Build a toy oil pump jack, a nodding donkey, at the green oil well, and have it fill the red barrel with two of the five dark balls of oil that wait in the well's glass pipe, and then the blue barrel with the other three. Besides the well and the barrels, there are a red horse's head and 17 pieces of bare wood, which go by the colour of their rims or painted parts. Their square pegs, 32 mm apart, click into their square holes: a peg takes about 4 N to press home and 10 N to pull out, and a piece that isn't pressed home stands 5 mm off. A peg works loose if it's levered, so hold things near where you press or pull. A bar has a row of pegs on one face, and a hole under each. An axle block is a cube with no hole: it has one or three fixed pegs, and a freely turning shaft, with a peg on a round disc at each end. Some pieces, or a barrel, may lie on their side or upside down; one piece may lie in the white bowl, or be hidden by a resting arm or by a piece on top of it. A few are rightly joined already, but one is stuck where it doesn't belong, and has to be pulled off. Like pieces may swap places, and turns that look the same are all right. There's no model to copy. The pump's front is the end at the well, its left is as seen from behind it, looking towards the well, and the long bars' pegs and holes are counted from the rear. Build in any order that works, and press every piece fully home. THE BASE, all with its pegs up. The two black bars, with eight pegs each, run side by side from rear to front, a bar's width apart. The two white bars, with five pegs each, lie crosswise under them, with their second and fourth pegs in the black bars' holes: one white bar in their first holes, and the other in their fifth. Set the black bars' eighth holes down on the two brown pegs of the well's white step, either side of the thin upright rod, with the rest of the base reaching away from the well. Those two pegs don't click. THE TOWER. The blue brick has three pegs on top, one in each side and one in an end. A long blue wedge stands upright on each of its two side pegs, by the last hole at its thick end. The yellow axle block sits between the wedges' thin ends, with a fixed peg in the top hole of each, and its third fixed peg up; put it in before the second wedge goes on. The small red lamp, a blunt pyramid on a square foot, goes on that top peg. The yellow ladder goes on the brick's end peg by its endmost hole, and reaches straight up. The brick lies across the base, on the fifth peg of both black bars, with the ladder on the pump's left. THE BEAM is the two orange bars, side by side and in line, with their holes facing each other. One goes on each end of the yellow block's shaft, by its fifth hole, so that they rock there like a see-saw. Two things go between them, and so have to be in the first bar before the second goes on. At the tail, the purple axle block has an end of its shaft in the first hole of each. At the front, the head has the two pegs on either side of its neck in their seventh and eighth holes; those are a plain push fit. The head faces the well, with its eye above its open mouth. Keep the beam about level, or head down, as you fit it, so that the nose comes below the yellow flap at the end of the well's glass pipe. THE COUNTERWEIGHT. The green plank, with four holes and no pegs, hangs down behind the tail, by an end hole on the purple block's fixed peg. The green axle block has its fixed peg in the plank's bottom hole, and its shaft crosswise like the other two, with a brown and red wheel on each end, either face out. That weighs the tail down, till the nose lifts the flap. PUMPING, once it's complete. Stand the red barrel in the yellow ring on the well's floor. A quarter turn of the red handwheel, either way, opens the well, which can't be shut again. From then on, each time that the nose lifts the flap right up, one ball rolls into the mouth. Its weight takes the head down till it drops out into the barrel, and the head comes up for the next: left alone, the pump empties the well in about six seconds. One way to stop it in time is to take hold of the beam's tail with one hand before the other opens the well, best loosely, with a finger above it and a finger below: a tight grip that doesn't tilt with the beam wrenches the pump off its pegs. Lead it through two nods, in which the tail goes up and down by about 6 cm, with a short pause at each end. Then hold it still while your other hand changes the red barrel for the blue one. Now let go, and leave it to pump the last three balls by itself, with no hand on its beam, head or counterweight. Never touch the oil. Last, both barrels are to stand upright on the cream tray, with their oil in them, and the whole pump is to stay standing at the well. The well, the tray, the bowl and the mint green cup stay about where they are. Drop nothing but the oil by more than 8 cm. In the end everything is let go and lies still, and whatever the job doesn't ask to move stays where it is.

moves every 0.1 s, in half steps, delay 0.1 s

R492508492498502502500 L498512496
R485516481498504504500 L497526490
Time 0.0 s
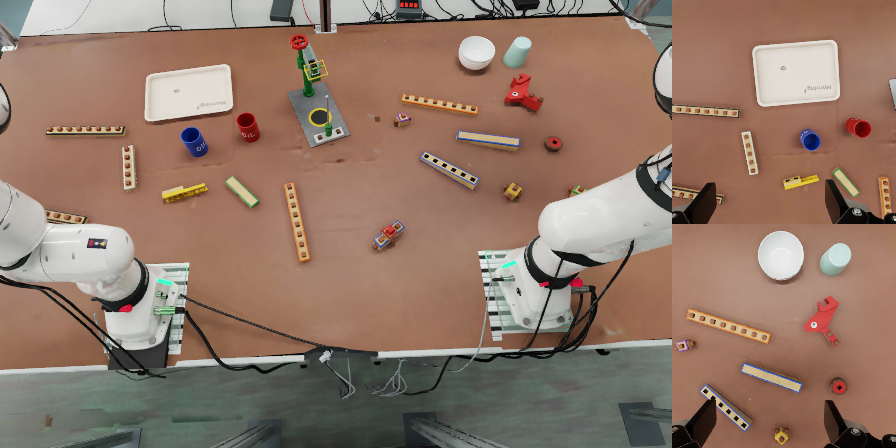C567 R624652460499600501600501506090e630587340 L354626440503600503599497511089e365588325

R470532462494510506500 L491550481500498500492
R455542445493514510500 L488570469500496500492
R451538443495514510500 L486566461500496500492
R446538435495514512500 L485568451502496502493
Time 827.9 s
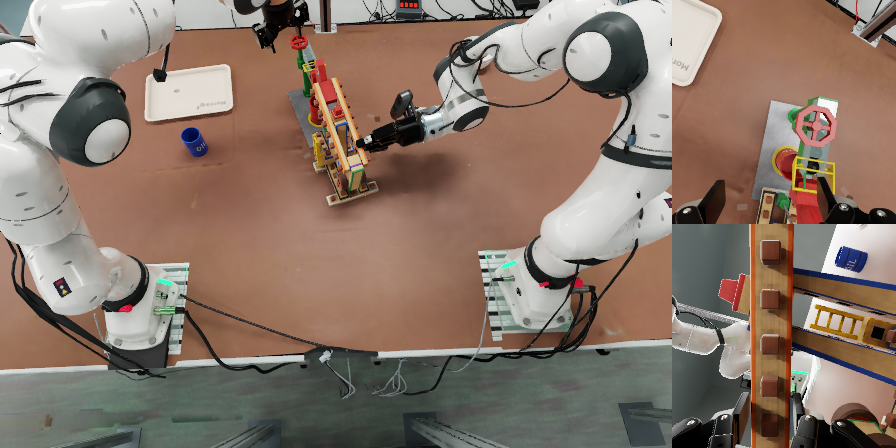C567 R510708393406501466493597523041e613604370 L465679455500597525584487552078e401601337

L530514570501518518500
L524512562501516516500
L521512551501512514500
L517512545499510514500
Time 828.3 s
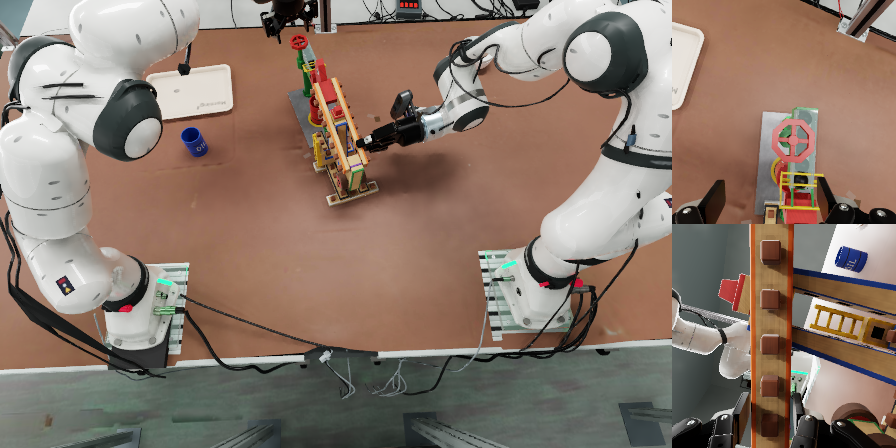C567 R510708393406501466493597523041e613604370 L468680462496597524590493542078e407608345

L516512539499506512500
L514512539501506510500
L514514539501506510500
L514514539501508510500
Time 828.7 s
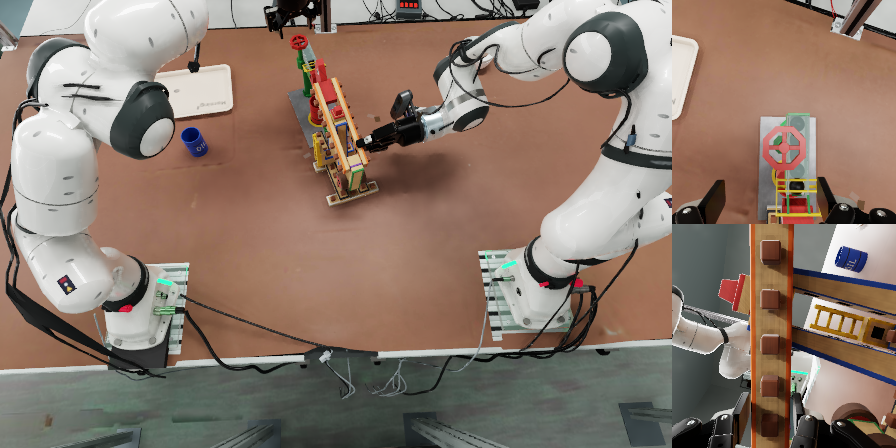C567 R510708393406501466493597523041e613604370 L470680465494597524593496538078e409612348

L512514533499504510500
L510514529502502508500
L509516525502500508500
L507516520502498506500
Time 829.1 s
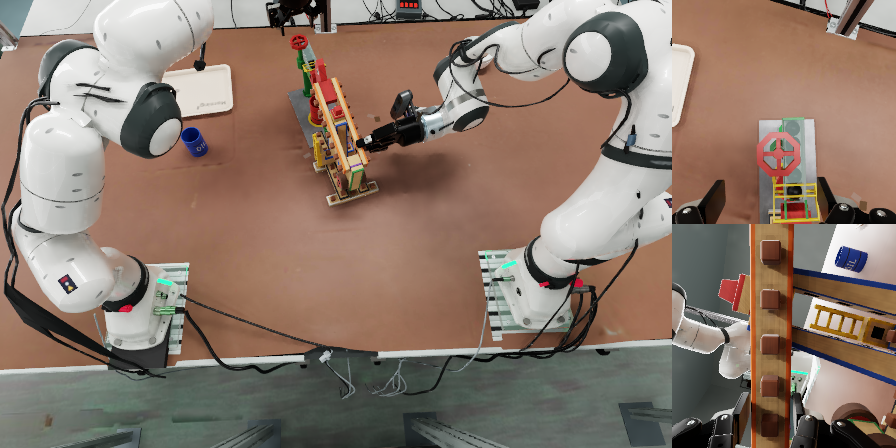C567 R510708393406501466493597523041e613604370 L471680467494597524594498535078e411615350

L505514518502498506500
L503514516502498506500
L505510518
L507502516
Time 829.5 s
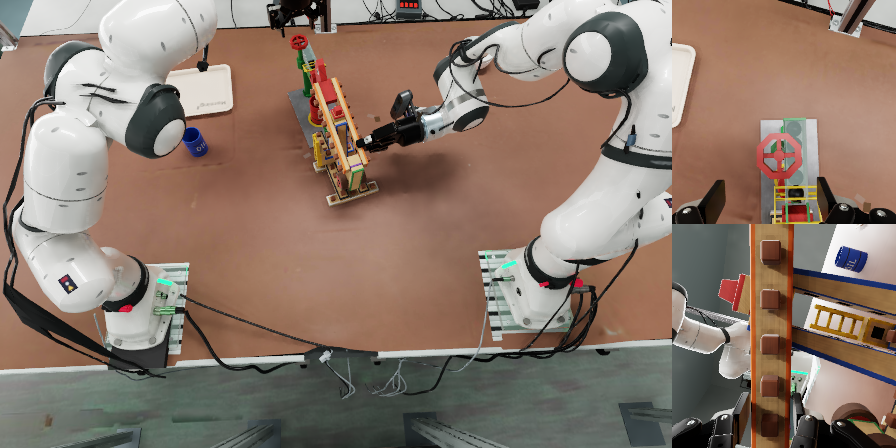C567 R510708393406501466493597523041e613604370 L471682467492597523594500535078e411617351

L507492514
L505484510
L502484504
L498488500
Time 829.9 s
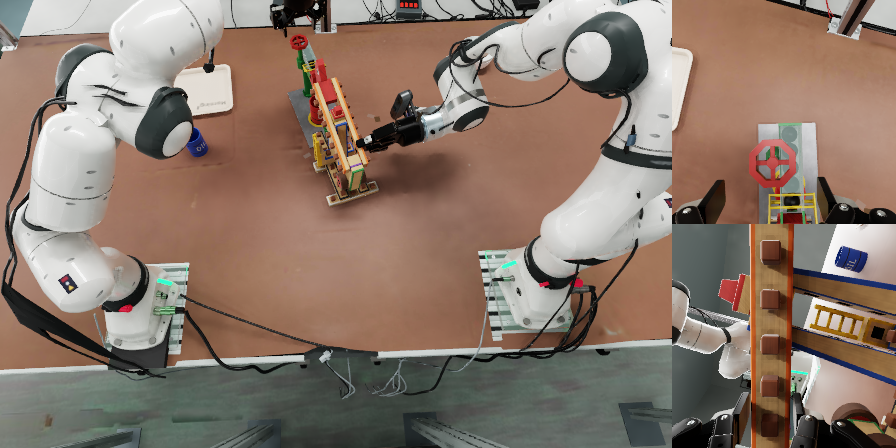C567 R510708393406501466493597523041e613604370 L472683469491597524594500534078e413620353

L496496498
L496500496
L496502494
L498502494
L498502494
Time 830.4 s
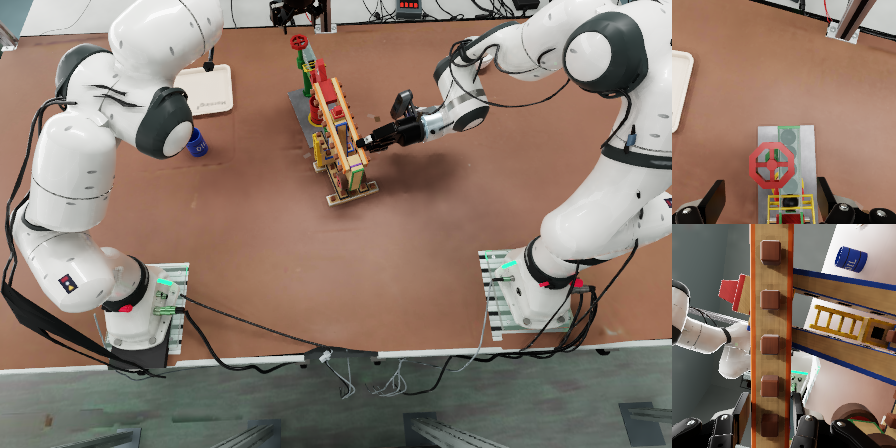C567 R510708393406501466493597523041e613604370 L472682470491596525594500535078e413620353

L496502496
L496502496
L496500498
L496498498
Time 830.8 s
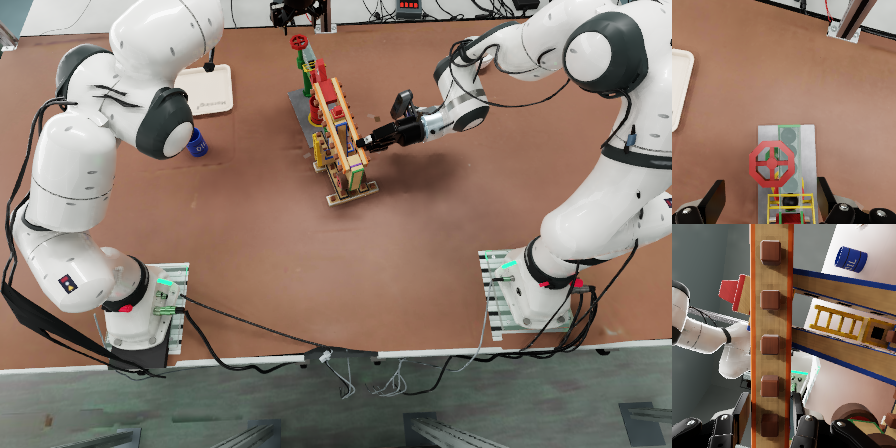C567 R510708393406501466493597523041e613604370 L472682470491596525594500535078e413620353

L498498498
L498496498
L498496498
L498502500
L496510502
L496524506
L495538512
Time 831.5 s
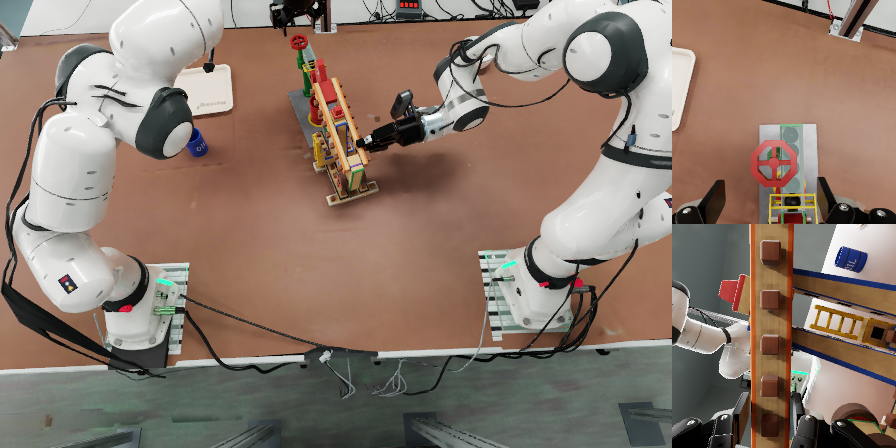C567 R510708393406501466493597523041e613604370 L471683469490597524593500536078e413620353

L495546514
L497546516
L499540516
L501534516
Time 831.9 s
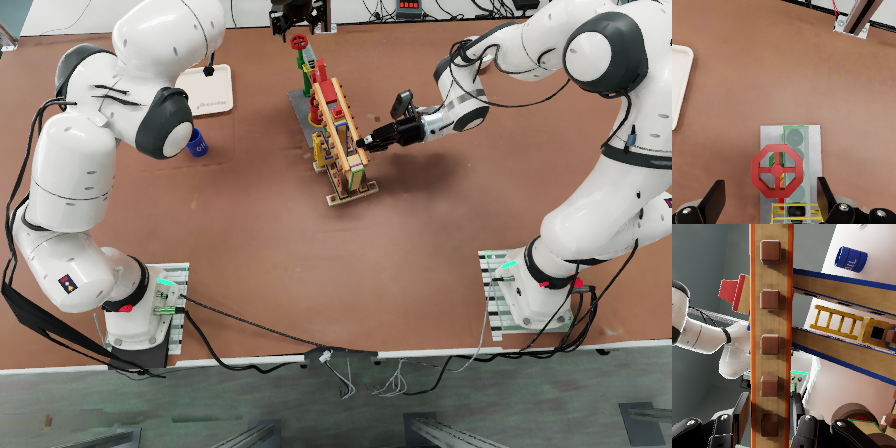C567 R510708393406501466493597523041e613604370 L470689470490597524593501536078e413620353

L503530518
L505528518
L507526518
L507528520
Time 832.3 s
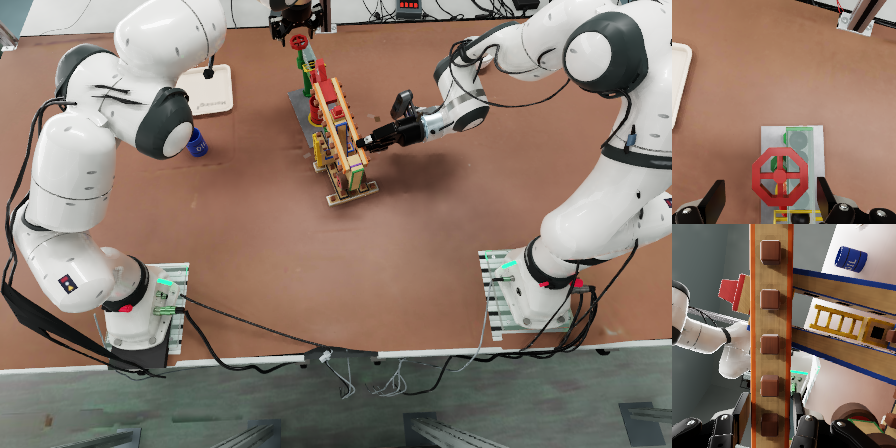C567 R510708393406501466493597523041e613604370 L469692470490597524593501536078e413620353

L509528521
L509526521
L509524521
L509518521
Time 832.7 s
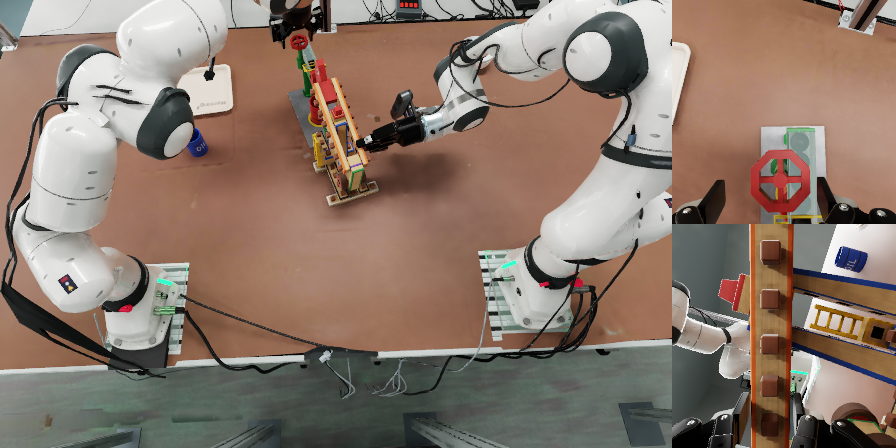C567 R510708393406501466493597523041e613604370 L469694470490597524593501536078e413620353

L509516519
L509512519
L509512519
L509512519
L509512519
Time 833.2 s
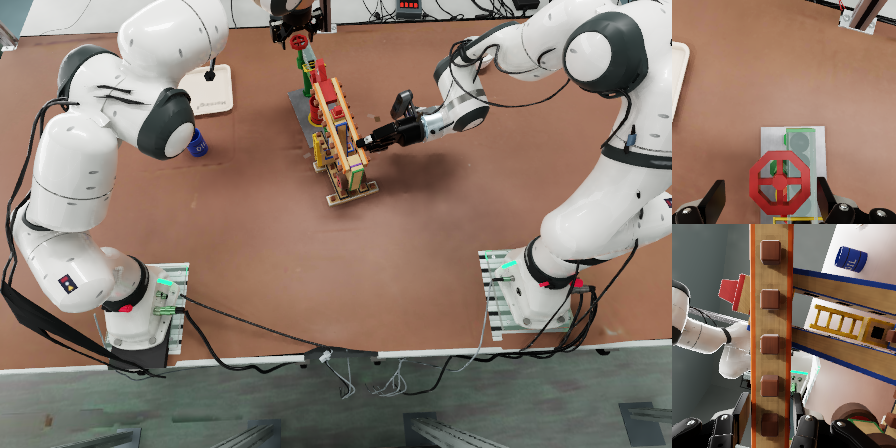C567 R510708393406501466493597523041e613604370 L469695471490597524593501536078e413621353

L507512516
L507508514
L507502510
L508498506
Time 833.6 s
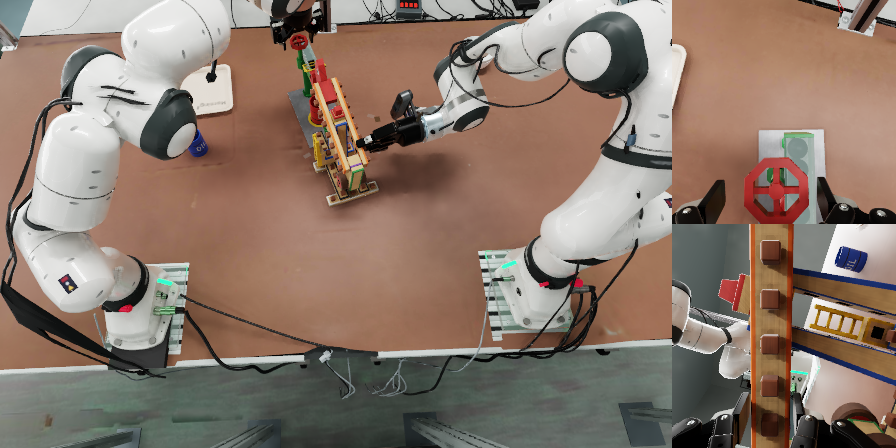C567 R510708393406501466493597523041e613604370 L469697472490596525593501536078e414622354

L506496502
L504498498
L502498494
L500500494
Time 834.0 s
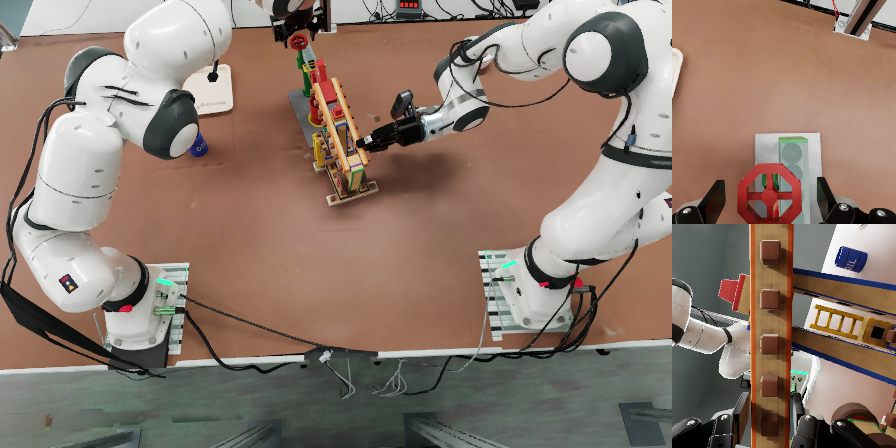C567 R510708393406501466493597523041e613604370 L470696474490596526593500535078e414623355

L498502494
L498502494
L498500494
L498500496
hold
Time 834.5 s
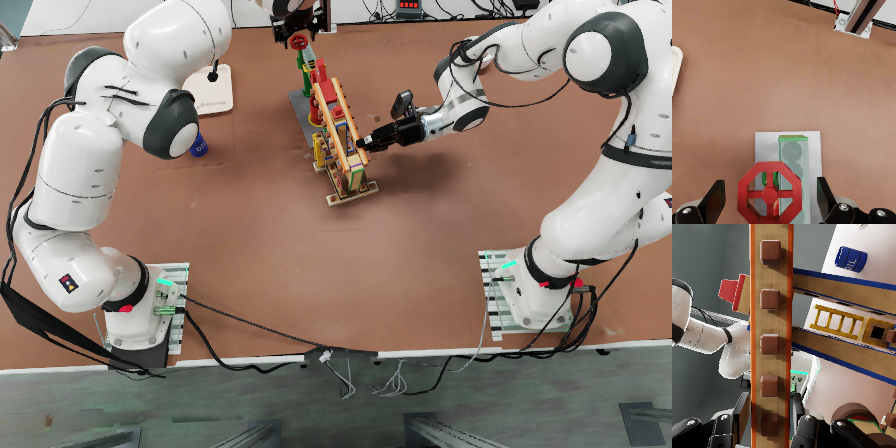C567 R510708393406501466493597523041e613604370 L470697473491596525593500536078e414623355

hold
L500498498500500500460
L500498498500500500460
L500498498500500500460
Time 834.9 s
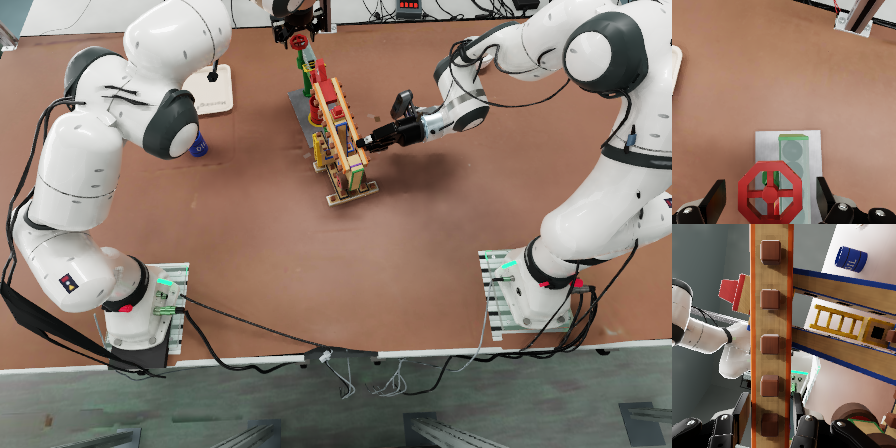C567 R510708393406501466493597523041e613604370 L470697473491596525594500535069e414623355

L500498498500500500460
L500498498500500500460
L500498498500500500460
L500498498500500500460
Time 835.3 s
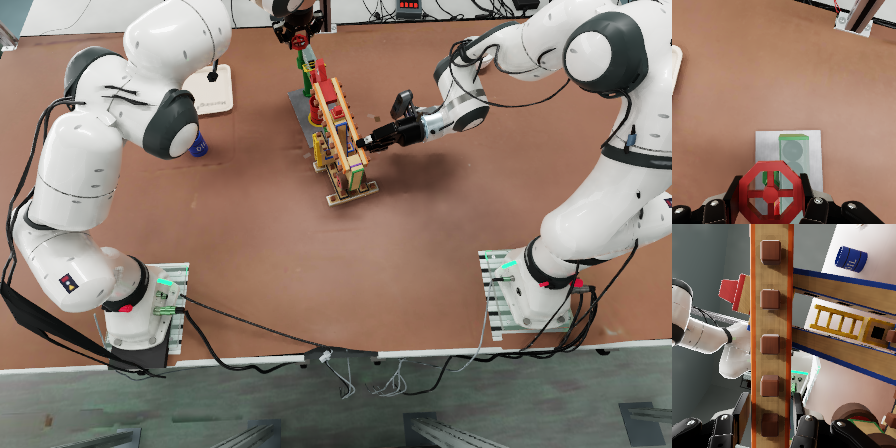C567 R510708393406501466493597523041e613604370 L470697473491596525594500535051e414623355

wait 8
L500498498500508500490
L500498498500516500490
L500498498500524500490
L500498498500528500490
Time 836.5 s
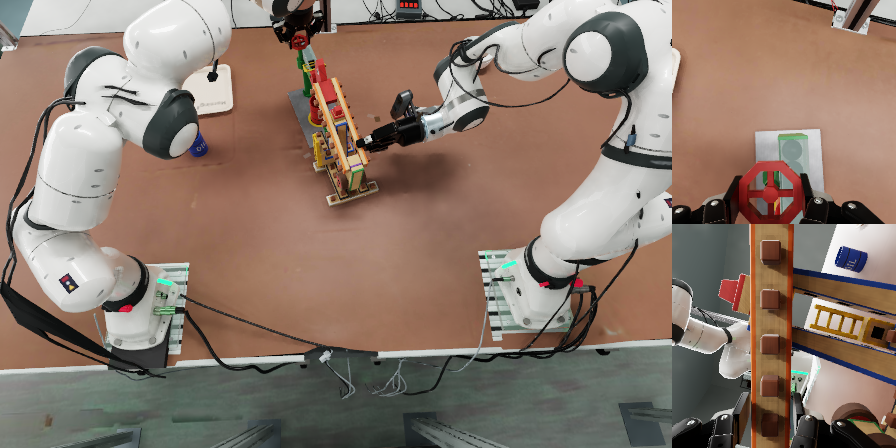C567 R510708393406501466493597523041e613604370 L470697473491597525595501532051e414623355

L500498498500534498490
L500498498500536498490
L500498498502540498490
L500498498502542498490
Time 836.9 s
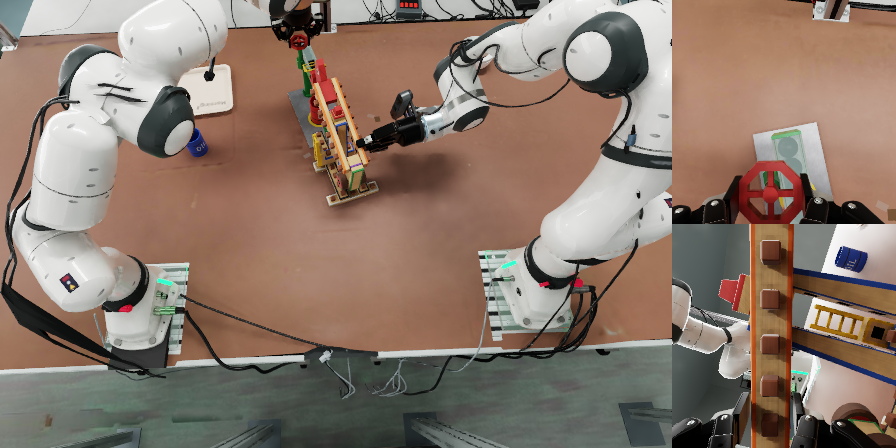C567 R510708393406501466493597523041e613604370 L470697473494597525599501516051e412621355

L500498498502544496490
L498498498502546496490
L498498498502548496490
L498498498502548496490
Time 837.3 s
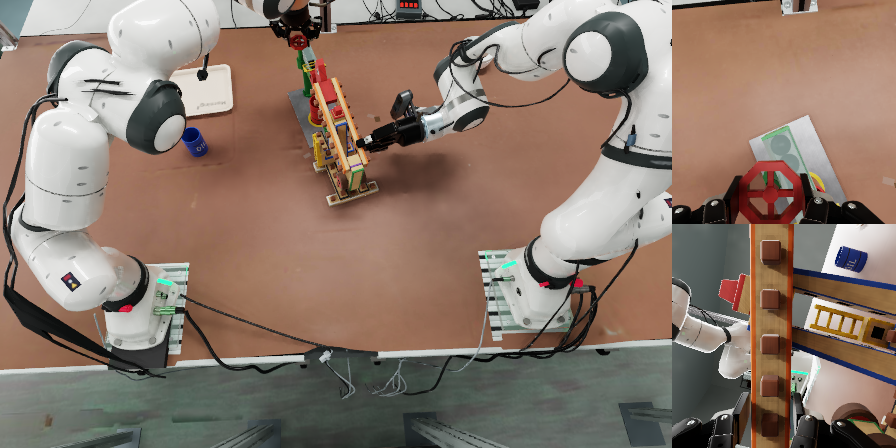C567 R510708393406501466493597523041e613604370 L470697473500597525600502494051e410618354

L498498498502550496490
L498498498502550496490
L498498498502550496490
L498498498502550496490
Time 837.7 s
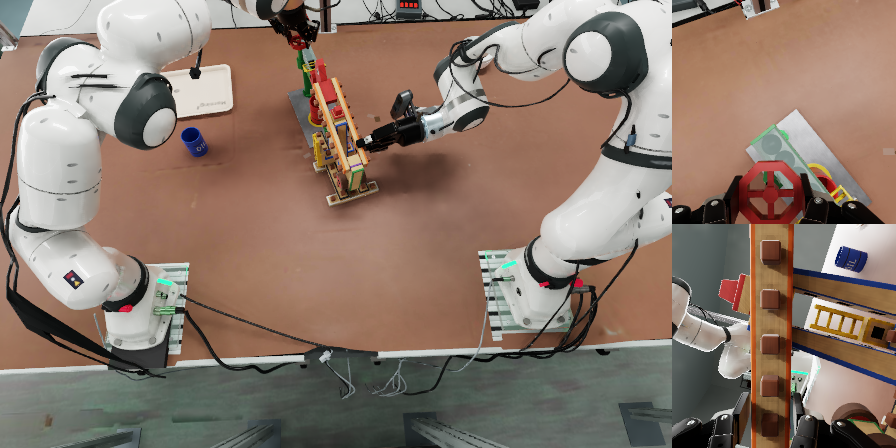C567 R510708393406501466493597523041e613604370 L471697473507597524595502468051e407616354

L496498498502550496490
L496498498500550496490
L496498498500550496490
L496498498500550496490
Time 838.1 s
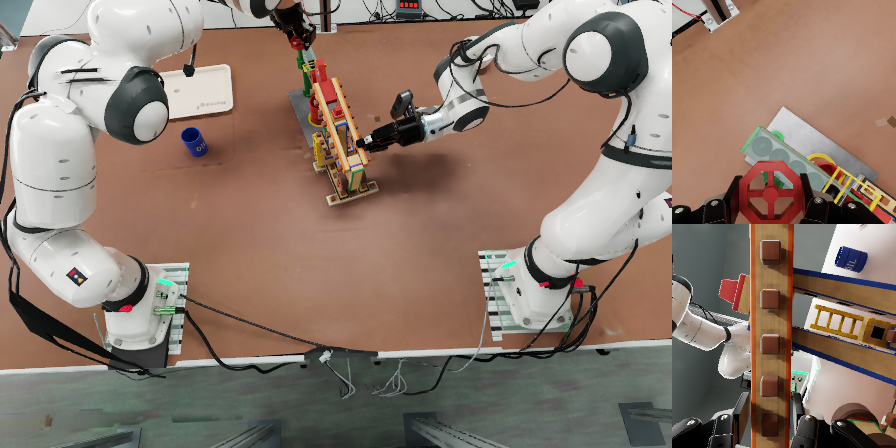C567 R510708393406501466493597523041e613604370 L471697473513597521582502443051e404615355

L496498498500548496490
L494498498500546496490
L494498498500544496490
L494498500500544496490
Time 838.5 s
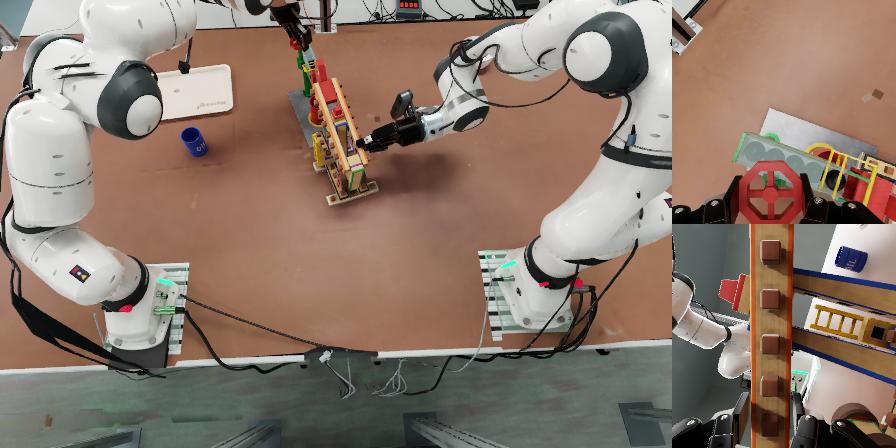C567 R510708393406501466493597523041e613604370 L471697473518597517565501424051e401615357

L494498500498542496490
L494498500498542498490
L494498500498540500490
L494498500498538500490
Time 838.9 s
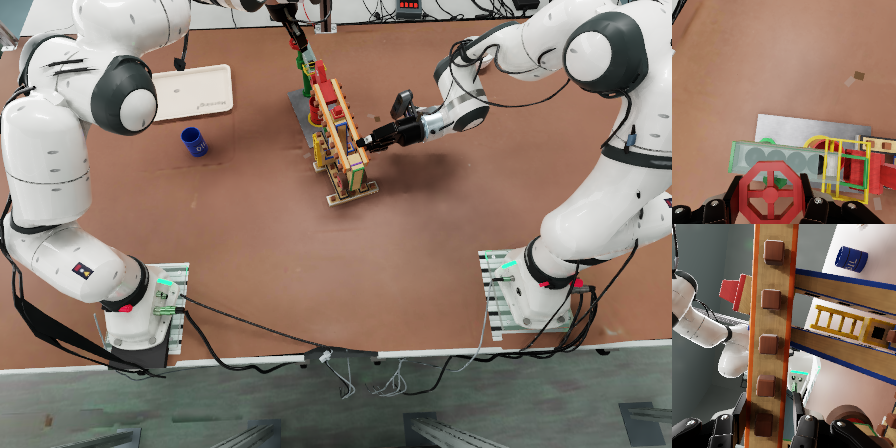C567 R510708393406501466492597523041e613604370 L471697472523596513545501411051e399615358

L496498502498536500490
L498498504498534500490
L498498504496530500490
L498498504496528500490
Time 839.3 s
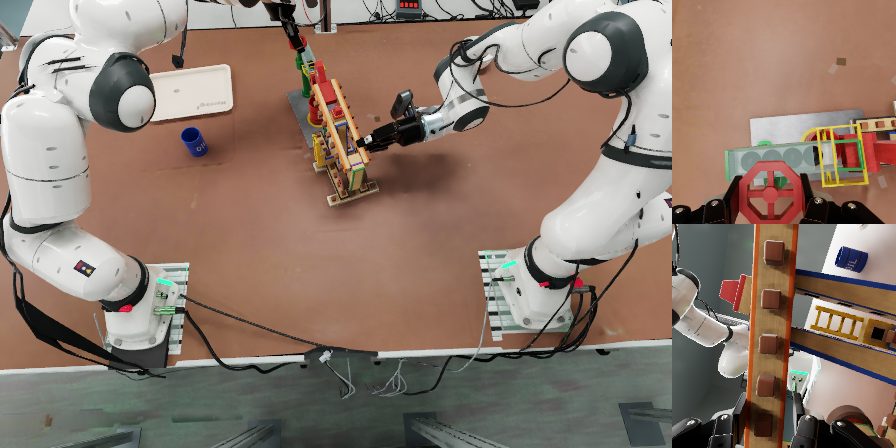C567 R510708393406501466492597523041e613604370 L471697472525596509528501404051e398616360

L498498504496518500490
L498498504498510500490
L498498506
L498498506
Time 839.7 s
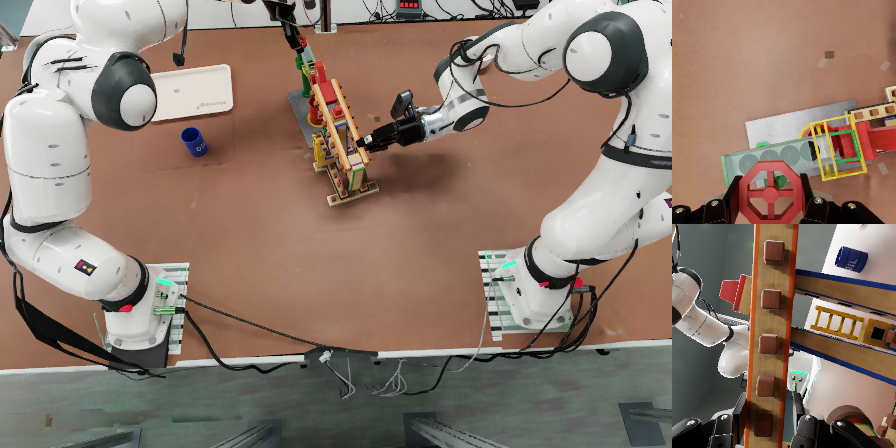C567 R510708393406501466492597523041e613604370 L471697472525597506519501402051e398617362

L498498506
L498498506
L498498506
L498498506
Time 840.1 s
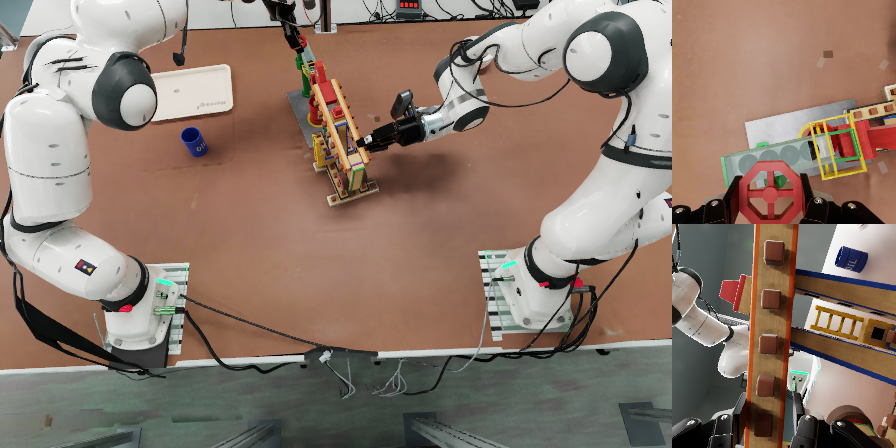C567 R510708393406501466492597523041e613604370 L471697472525597505517501402051e397617362

L498498506
L498500506
L498500506
L498500506
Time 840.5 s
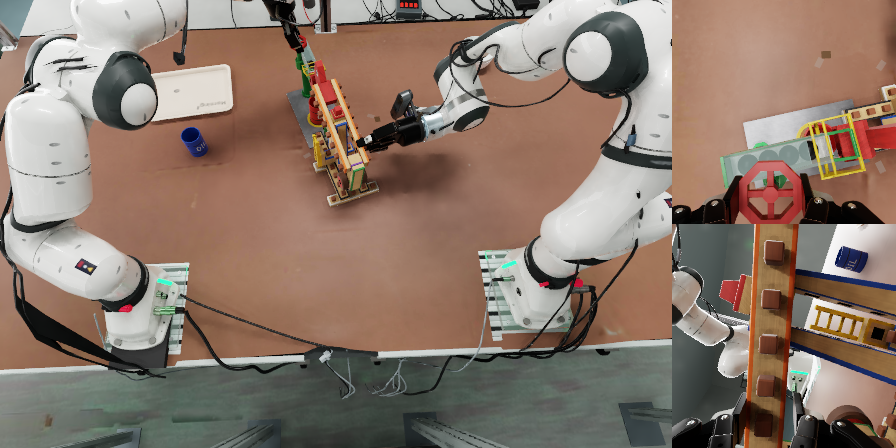C567 R510708393406501466492597523041e613604370 L471696472526597504517500402051e397618362

L498500506
L498500506500498500527
L498500506500498500527
L498500506500498500527
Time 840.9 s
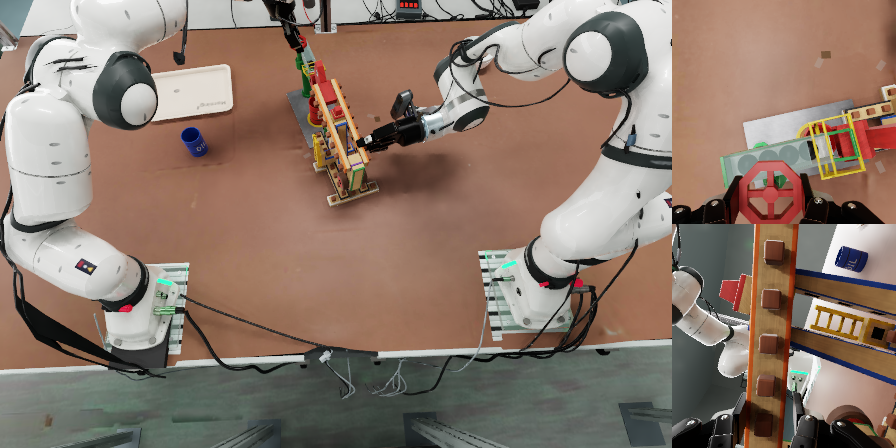C567 R510708393406501466492597523041e613604370 L471696472526597504517500402054e397618363

L500502504500498500521
L504510494500498500509
L511516489
L511514489
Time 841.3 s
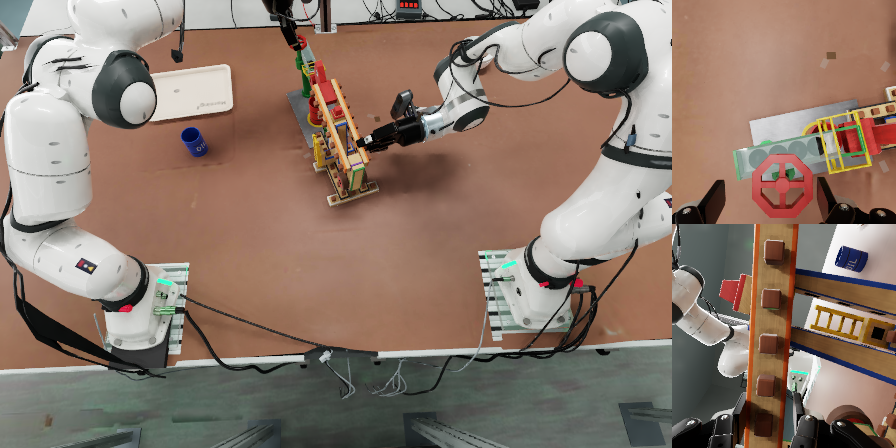C567 R510708393406501466492597523041e613604370 L469695474526596505519500402078e397618363

L509512490
L504506494
hold
hold
